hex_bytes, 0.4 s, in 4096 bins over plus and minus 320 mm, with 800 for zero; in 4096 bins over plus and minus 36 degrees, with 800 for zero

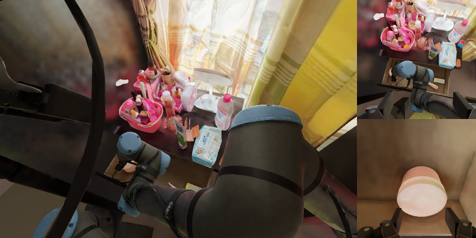R -337 740 306, -40 90 16, -37 0 -93, 68. L -176 184 151, 9 91 42, 98 0 -20, 88. Camera 696, -8 81 59, 100 10 0

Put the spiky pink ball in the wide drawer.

7CD7AB55A80C8CE79D38A800800800800800800000
